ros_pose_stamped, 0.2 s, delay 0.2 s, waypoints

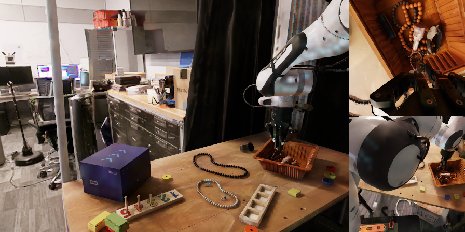R 468 -417 107, 0 0 -100, -96 28 0, 10. Camera 128 478 466, 70 -67 -25, -69 -72 -3
pose: {position: {x: 0.4684, y: -0.4166, z: 0.1065}, orientation: {x: 0.601, y: -0.799, z: 0.000, w: 0.003}}
gripper: {position: 0.0105}

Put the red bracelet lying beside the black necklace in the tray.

pose: {position: {x: 0.4785, y: -0.4248, z: 0.0605}, orientation: {x: 0.611, y: -0.792, z: 0.001, w: 0.003}}
gripper: {position: 0.0000}
